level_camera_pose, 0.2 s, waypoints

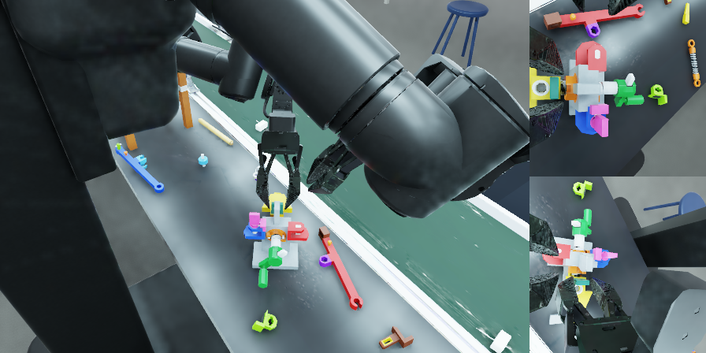R 96 526 571, -58 81 -2, -4 0 100, 21. L 28 612 601, -4 87 -49, -100 -1 5, 33. Camera 717, 0 66 75, 100 0 0
R524631393442581498496500600021 L507653400496587451400499505033

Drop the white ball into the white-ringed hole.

R524631393442581498496500600022 L507653401496587451400499505040
